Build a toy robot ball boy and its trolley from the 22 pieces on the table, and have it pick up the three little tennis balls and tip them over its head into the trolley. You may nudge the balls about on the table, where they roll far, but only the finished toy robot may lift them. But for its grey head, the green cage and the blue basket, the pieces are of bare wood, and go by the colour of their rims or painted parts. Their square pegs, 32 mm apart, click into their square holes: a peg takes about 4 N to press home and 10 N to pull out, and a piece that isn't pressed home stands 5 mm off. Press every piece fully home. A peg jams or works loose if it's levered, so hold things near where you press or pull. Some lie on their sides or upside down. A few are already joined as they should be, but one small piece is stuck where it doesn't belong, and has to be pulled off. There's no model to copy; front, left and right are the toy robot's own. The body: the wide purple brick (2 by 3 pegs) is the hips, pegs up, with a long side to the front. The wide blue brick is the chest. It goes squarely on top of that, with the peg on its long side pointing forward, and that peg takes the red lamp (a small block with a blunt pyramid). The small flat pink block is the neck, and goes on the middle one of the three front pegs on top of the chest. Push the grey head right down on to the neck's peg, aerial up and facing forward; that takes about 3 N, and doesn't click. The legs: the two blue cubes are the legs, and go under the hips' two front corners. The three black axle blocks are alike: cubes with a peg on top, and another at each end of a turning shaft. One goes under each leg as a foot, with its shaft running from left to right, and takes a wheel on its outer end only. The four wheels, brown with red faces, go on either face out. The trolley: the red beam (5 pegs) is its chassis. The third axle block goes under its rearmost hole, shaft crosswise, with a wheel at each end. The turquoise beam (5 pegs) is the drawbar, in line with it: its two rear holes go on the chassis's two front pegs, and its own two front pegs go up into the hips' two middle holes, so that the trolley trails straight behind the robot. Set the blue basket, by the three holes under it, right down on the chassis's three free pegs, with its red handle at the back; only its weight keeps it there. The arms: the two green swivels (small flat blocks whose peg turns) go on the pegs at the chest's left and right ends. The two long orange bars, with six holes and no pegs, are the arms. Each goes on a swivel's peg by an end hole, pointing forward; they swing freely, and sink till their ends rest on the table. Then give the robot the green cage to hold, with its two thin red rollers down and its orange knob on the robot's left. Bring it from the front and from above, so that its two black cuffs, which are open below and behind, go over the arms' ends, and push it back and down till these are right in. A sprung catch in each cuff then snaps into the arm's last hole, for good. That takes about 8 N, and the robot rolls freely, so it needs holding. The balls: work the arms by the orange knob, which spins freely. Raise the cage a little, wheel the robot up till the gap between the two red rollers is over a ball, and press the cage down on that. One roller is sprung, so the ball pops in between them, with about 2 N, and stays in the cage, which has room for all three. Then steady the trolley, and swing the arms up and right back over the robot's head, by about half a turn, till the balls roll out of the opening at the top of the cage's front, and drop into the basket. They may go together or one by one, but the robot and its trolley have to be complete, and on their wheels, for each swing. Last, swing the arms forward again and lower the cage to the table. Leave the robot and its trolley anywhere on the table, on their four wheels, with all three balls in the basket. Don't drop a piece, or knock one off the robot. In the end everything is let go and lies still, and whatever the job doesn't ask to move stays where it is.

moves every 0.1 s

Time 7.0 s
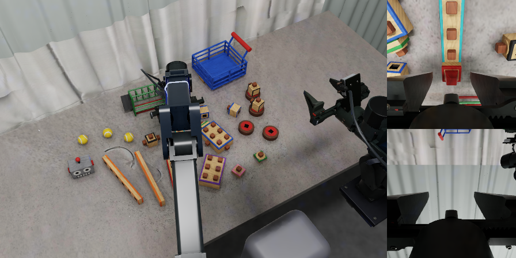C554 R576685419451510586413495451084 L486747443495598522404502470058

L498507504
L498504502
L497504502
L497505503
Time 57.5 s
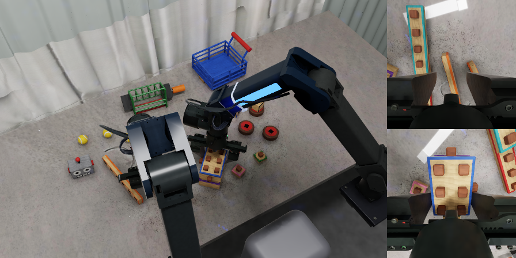C554 R510743400499600499405499530063 L474730372502600497403501478045

R501504500
R501505500
R501505500
R502505500
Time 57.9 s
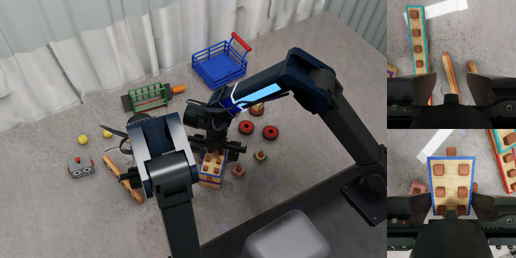C554 R510743400498600498405499531063 L474730372502600497403501478045

R502505500
R503504500
R503504500
R502503500
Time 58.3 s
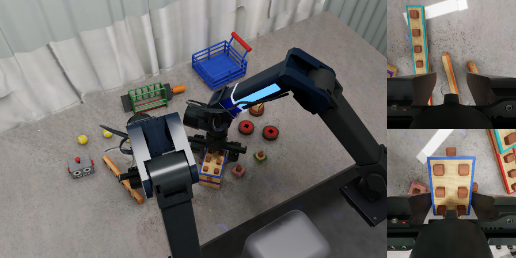C554 R510744400498600498405499531063 L474730372502600497403501478045

R502503500
R502503500
R501502500
R501502500
R501501500
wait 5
R501499500
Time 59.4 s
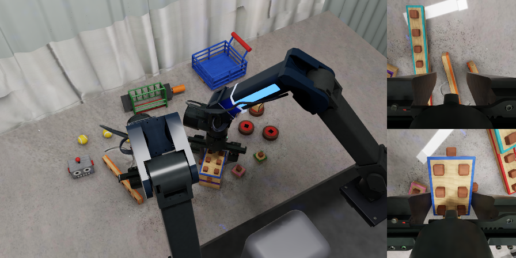C554 R510744400498600498405499531063 L474730372502600497403501478045

R500499500500501500516
R500499500500501500516
R500499500500500500513
hold
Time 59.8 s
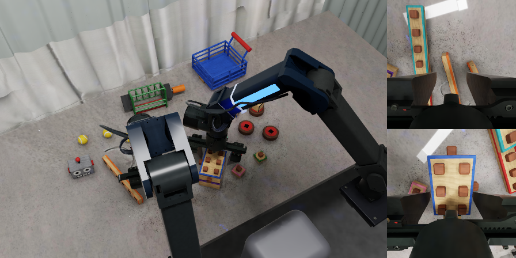C554 R510744400499600499405499531078 L474730372502600497403501478045

hold
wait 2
R500486501499501501500 L507500509499492500500
R501472503 L515500517499484500500
R506465512500504502500 L520500520500480500500
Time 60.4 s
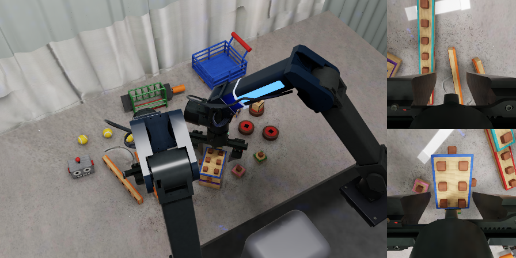C554 R511738401498600499405499532078 L477730377502600498405501468045

R512468518501506502500 L520500517499479500500
R512480514500505501500 L514501511499484500500
R514484516500506502500 L514501509499486500500
R517483521501508503500 L515501510499485500500
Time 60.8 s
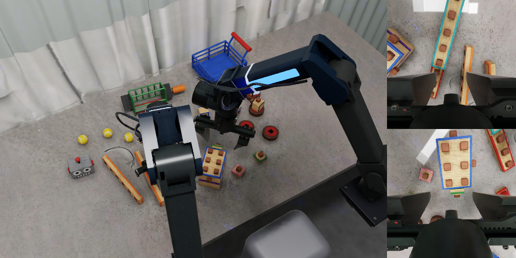C554 R516730408496600499408497540078 L484730383504600499414502450045

R518481527502509504500 L516500511499485501500
R520482526502510504500 L516501510499484501500
R522483524502510504500 L516501510499484501500
R522483524502510504500 L517501509499484501500
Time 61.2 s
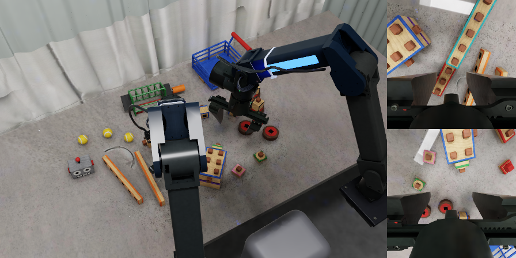C554 R524723418492600502414492551078 L490730389504600500424503435045

R523483523502510505500 L518501509499484501500
R524483522502510505500 L519501509499483501500
R522484520503509504500 L517501508499485501500
R518487516503507503500 L521501509499482501500
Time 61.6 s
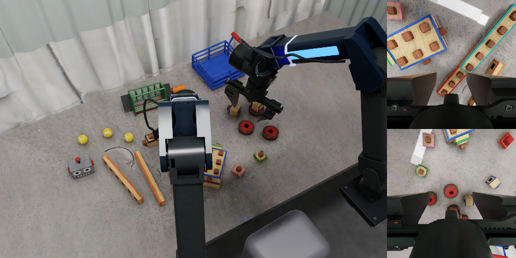C554 R534717427489599506422488561078 L498730393504600501438503422045

R516490513502506503500 L525502510499479501500
R509493509502504502500 L529503510499478501500
R501496504 L526503507499480501500
R497498501 L517502504499485502500
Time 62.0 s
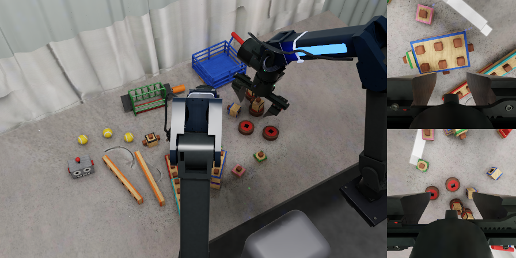C554 R537716429488599507425486564078 L508731398505600502458504410045

R498498501 L512504503499488502500
R498498502 L510505503499489502500
R498498502 L510506502499491502500
R498498502 L507505502499493502500
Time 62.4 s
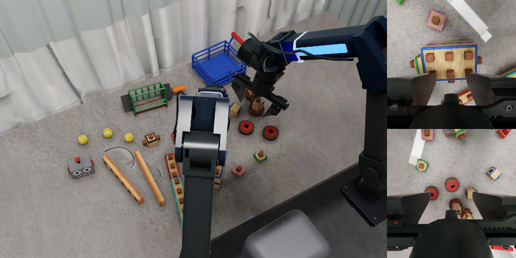C554 R537716429487599508425485564078 L513732400505600502468503405045

R499498501 L503506501499495502500
L501508500499496502500
L500509499500497502500
L501509499
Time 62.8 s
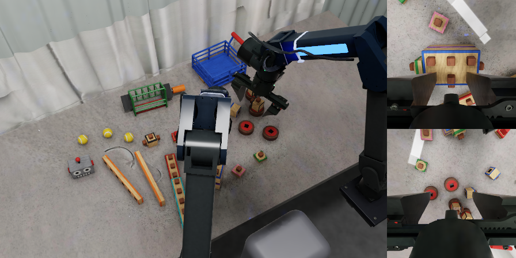C554 R537715429487599508425485564078 L514734400505600502473503404045

L501509499
L500507499
L498504499
L498502498
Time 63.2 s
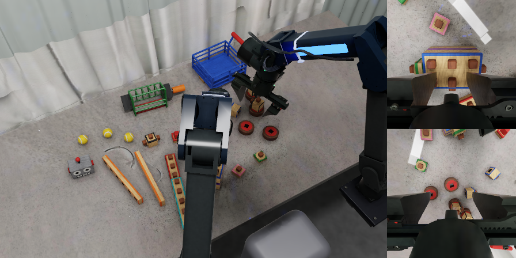C554 R537715429487599508425485564078 L514736400505600502473503404045

L498502498
L498502498
L498502498
L498502499
L498502499
hold
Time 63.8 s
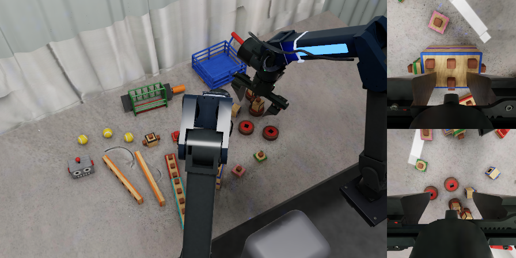C554 R537715429487599508425485564078 L514736400503600502473503404045

hold
hold
L500503500499499500500
L500507500
L500507500
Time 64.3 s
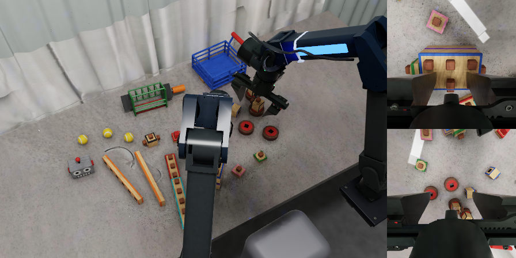C554 R537715429487599508425485564078 L514738400503600501474501404045

L500505499
L499507495498500500500
L499511492497500500500
L499514489495500500500
L498517486494500500500
L498520483493500501500
L498523481492500501500
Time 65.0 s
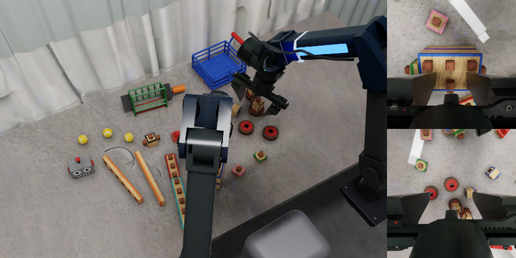C554 R537715429487599508425485564078 L514738400503600501474501404045

L497525480492500501500
L497527479492500501500
L497529478491500501500
L497530476491500501500
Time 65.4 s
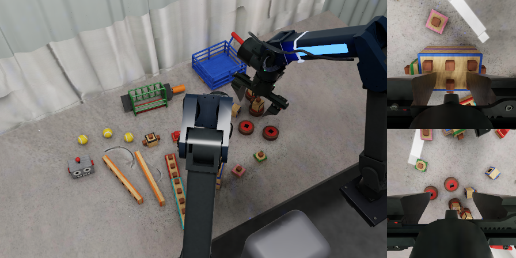C554 R537715429487599508425485564078 L514739400503600500474501404045

L497528476491500501500
L496526477491500501500
L498519484494500500500
L499511492496500500500
L499507496498500500500
L500502499500500499500
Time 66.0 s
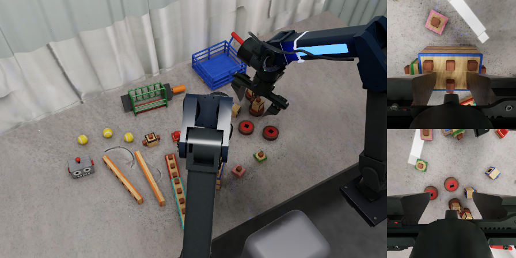C554 R537715429487599508425485564078 L514740400503600500474501404045

L500499500
L500496501500500499500
L500492501
L500488501
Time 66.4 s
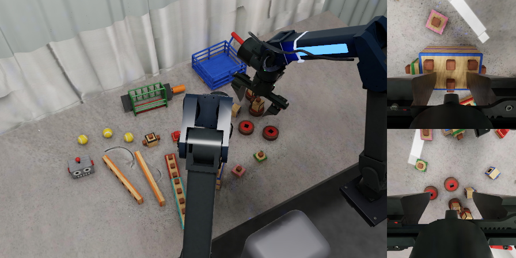C554 R537715429487599508425485564078 L514738400503600501474501404045

L500490501
L500495501
L500498500
L500498500
L500498500
L500498500
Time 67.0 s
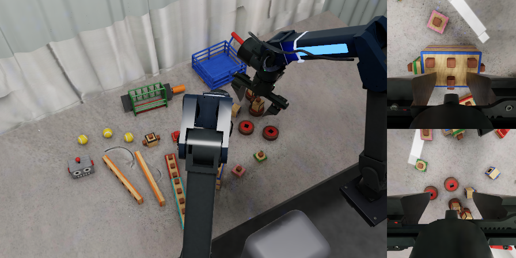C554 R537715429487599508425485564078 L514737400503600501474501403045

L501498501
L501498501
hold
hold
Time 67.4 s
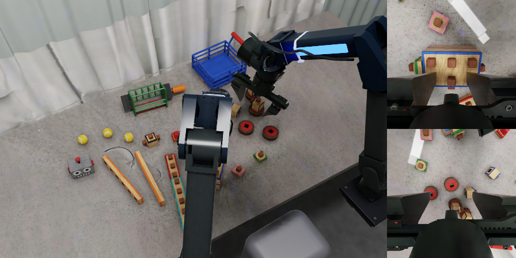C554 R537715429487599508425485564078 L514737400504600501474502403045

hold
hold
R502506498498502501470 L500490500501502500500
R503512496497504501470 L500480500501504500500
R504515494496505502483 L500480499501508500500
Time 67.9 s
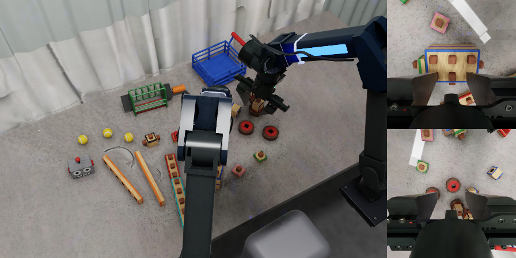C554 R538717429487599507427486567049 L514732400504600502472503404045

R504516494495506502500 L500485497501511500500
R504515494495506503500 L500493496502516500534
R504515494496506503500 L500498498503519499534
R504515494496506502500 L500501499504521499520
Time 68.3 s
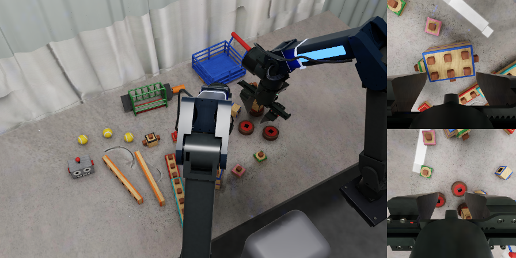C554 R540723427485599503432487572048 L514729398505600503454505411077

R504514494495506502500 L500502500504522500500
R504514493495506502500 L500501500504522500500
R505514492495506502500 L500502500505522500500
R505514492495506502500 L500501500505522501500
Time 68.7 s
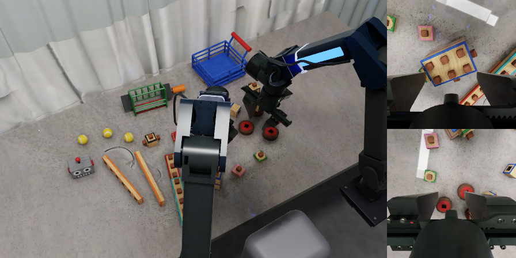C554 R542727424484599499438490578048 L514729396506600506433509427078

R505513492495506502500 L500501500505522501500
R505513492495506502500 L499501500505522501500
R505513491495506502500 L499501500505522501500
R505513491496506502500 L500501501506521501500
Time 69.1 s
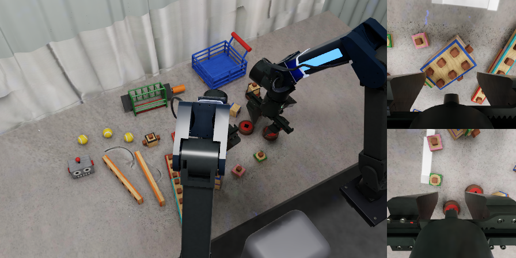C554 R544732422482598496444493582048 L514729394507599509416511447078

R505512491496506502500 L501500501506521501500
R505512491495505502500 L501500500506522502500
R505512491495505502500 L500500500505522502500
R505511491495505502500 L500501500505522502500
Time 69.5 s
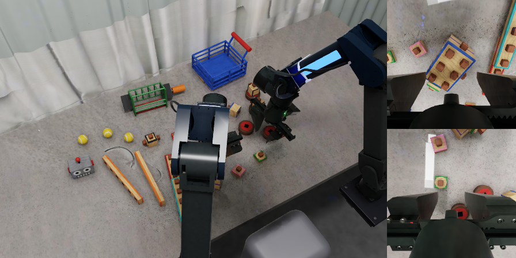C554 R546736419480598492449496586048 L513730392508599512405511471078

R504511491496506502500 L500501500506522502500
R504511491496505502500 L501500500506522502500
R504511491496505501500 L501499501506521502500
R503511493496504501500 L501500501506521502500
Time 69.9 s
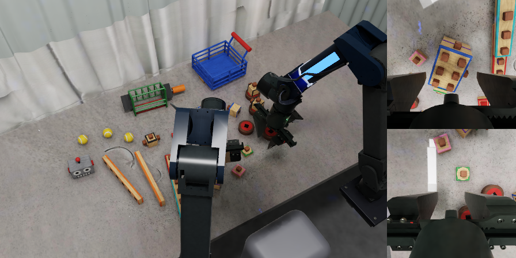C554 R548740417478597490454499589048 L512730390508599515400508497078

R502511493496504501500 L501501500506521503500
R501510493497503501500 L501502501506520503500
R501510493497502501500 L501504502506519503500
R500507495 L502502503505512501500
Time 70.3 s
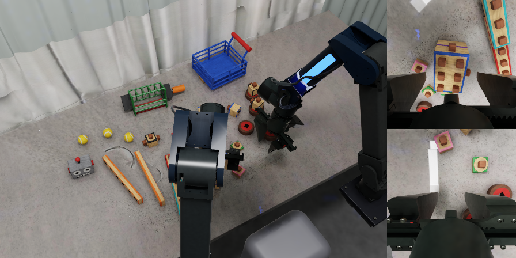C554 R548743415478597489457500590048 L512732389507598518402504520078

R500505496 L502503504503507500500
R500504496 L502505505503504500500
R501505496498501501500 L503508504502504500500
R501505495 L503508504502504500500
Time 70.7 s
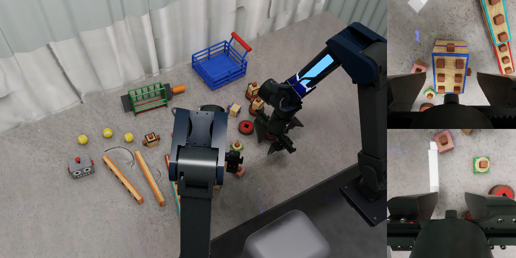C554 R548745415477597489457500590048 L512733389507598520403502525078

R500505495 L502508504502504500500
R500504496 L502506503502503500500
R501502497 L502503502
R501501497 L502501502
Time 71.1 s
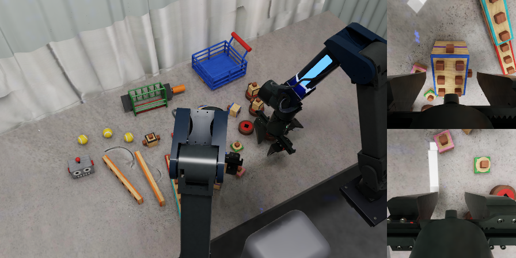C554 R548745415477597489458500591048 L512735389507598520404502527078

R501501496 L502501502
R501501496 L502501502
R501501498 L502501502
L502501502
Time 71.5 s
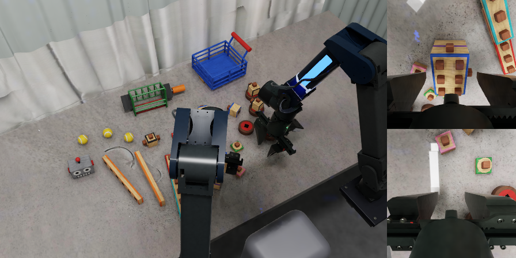C554 R548746414477596488458501591048 L512735390507598521404501527078

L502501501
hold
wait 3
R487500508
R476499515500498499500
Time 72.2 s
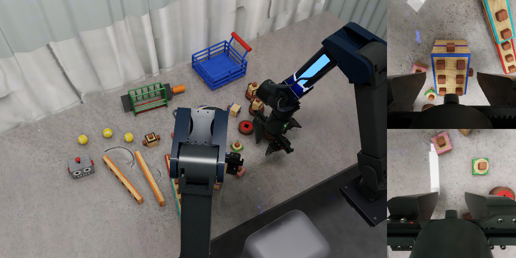C554 R545746417476596488457501590048 L512735390508597521404502528078

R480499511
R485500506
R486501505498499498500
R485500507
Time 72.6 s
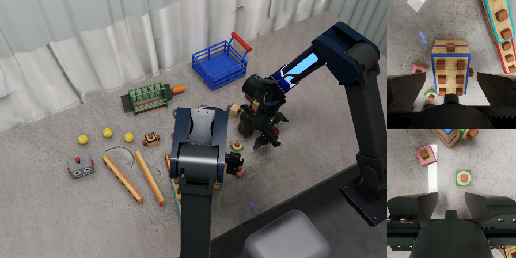C554 R537745421476596487456501590048 L512735390508597521404502528078

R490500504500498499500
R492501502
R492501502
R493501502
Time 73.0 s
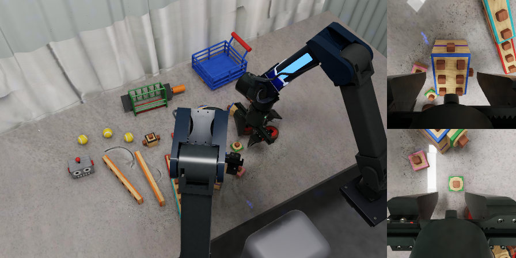C554 R533745422476596487454501589048 L512735390508597521404502528078

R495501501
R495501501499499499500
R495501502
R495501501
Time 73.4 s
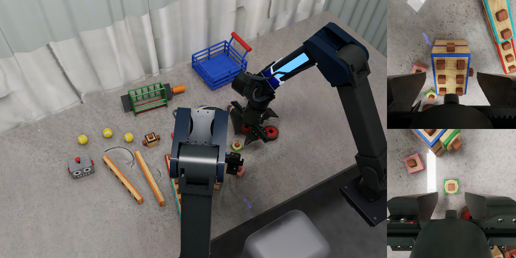C554 R531745424476596487454501589048 L512735390508597521404502528078

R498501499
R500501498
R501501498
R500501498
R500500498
